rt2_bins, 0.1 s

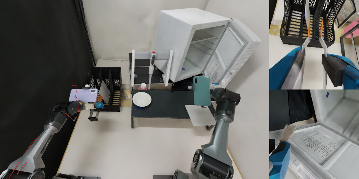R 420 -510 350, 76 -32 -57, 63 9 77, 13. L 393 207 210, 66 -20 -72, 0 -96 26, 49. Camera -98 -31 885, 69 -2 -72, -1 -100 2

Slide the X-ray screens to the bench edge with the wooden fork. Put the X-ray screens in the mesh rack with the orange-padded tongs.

0 128 128 128 128 128 128 255 122 118 129 123 125 126 161
